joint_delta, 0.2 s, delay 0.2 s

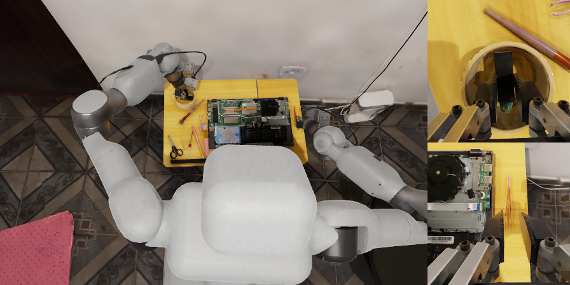R joints -46 23 -18 112 87 -25 37, 469 -280 75, 57 6 -82, 9 -100 0, 20. L joints -10 -56 66 -61 -13 17 63, 559 201 37, -1 -14 -99, -100 9 0, 17. Camera -36 53 1285, 30 1 -95, 5 -100 0

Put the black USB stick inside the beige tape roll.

R500500500500500500500501 L513491503518503489490483
